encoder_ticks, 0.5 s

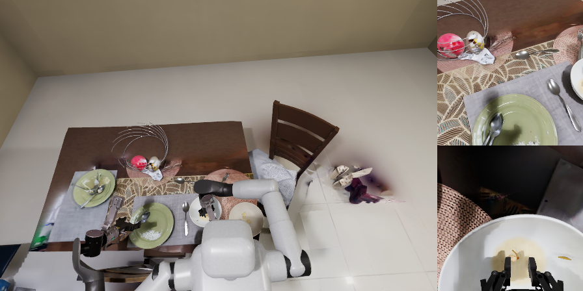R joints 86 -4 -113 -71 -2 -34 64, 326 90 58, -14 1 -99, -32 95 6, 23. L joints 78 48 -94 -127 -47 60 -56, 255 438 281, 53 -21 -82, -36 -93 1, 71. Camera -82 22 1373, 55 -2 -83, -8 -100 -3
3030,2000,762,1241,2023,1661,2771,23,2939,2599,981,606,1517,2726,1414,71

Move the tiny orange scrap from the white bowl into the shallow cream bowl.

3035,1998,740,1208,1964,1715,2744,21,2939,2599,981,606,1517,2726,1414,71
